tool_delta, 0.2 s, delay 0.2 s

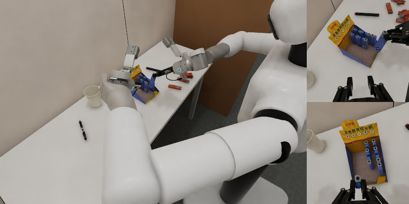R 5 564 700, -68 62 38, 66 29 70, 12. L -97 526 589, 4 67 74, 99 9 -13, 31. Camera 750, -1 74 67, 100 1 0

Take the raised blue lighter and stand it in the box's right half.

R506508511487490480488 L486491489517501470499
